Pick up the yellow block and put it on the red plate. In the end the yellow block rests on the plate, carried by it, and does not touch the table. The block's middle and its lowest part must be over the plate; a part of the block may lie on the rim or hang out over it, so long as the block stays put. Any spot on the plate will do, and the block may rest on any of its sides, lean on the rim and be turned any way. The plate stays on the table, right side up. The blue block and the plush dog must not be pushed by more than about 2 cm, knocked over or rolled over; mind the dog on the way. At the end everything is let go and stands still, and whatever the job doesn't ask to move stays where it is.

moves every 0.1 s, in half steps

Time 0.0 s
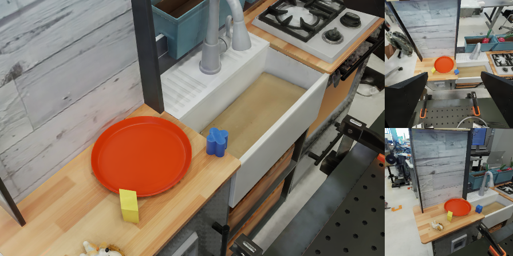C550 R540555333445564553570500572086

R486516498498498499500
R469530496496496500500
R443562491490498498492
R424584490486500496492
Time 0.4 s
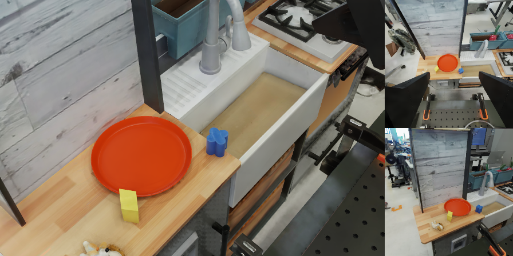C550 R532564331445568549568503573078

R414598488483504493495
R413600491482508492500
R413602491482514490494
R414602494482518490500
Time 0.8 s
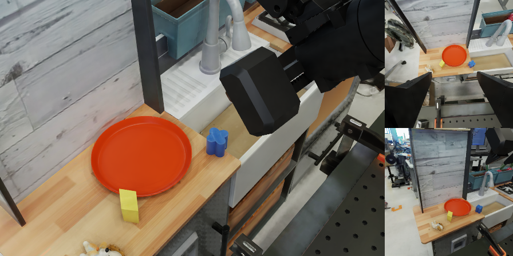C550 R515584329453577543573507568070

R415602495485520489493
R416602497487522490500
R420606499489524489493
R419604501491526490500
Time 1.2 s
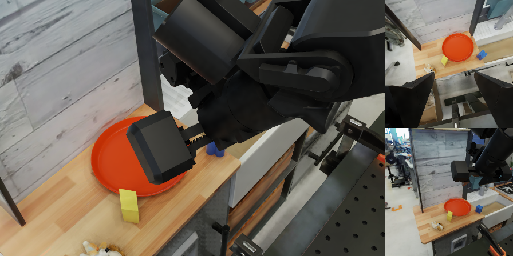C550 R498606328466584543583506555062

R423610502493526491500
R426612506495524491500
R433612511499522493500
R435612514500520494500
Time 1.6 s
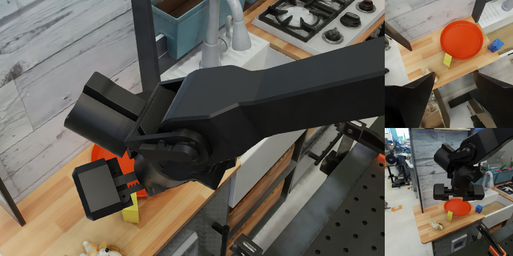C550 R484629329479587545591501541062

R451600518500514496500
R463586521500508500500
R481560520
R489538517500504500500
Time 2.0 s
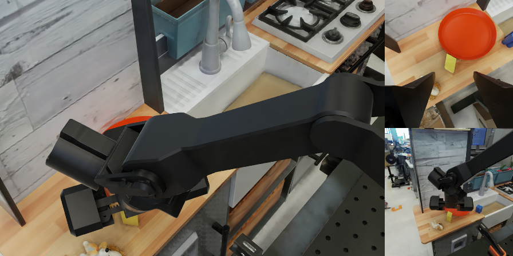C550 R478645333483587546593500536062

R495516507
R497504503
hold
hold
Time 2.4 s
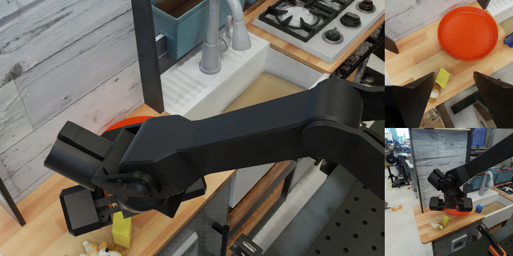C550 R478647333483587546593499535062

hold
hold
R491506485498504506490
R481514473493510510490
R474538474487524514500
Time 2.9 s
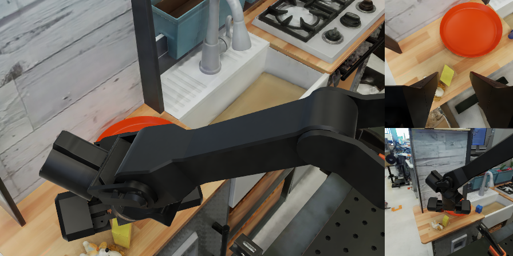C550 R475649330482588545595504530052

R473560486481536518500
R481564505488528512500
R489562515496514505500
R491550516
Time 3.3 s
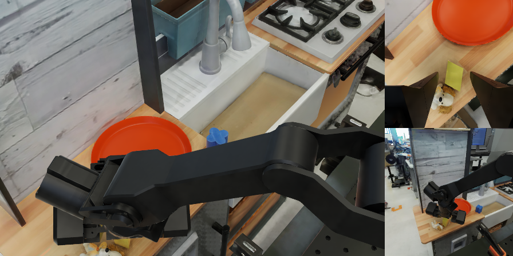C550 R472661330483589541598512514051

R493542517500504500500
R495528511
R498518506
R498508504500500500460
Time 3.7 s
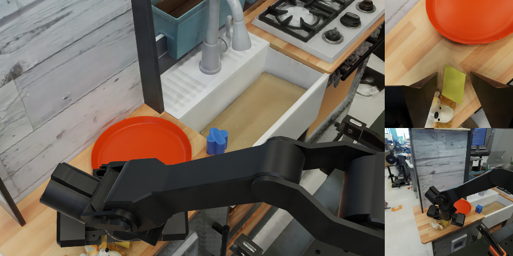C550 R472667332484590542598512513044

R497502501499500502460
R500500500500500500463
R500500500500500500479
R500500500500500500479
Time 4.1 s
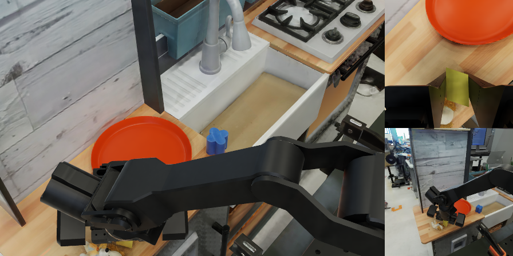C550 R472667332484590542598512513021

R499500502500500500479
hold
hold
hold
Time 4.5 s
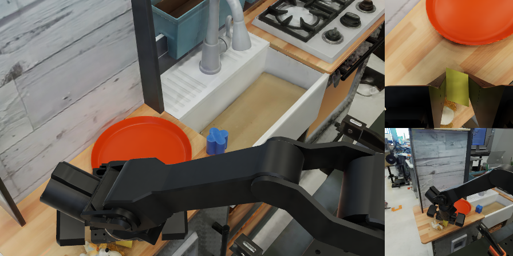C550 R472667332484589542598512513021

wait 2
R499482502
R500464504
R510446528501490498490
R515432552500478496490
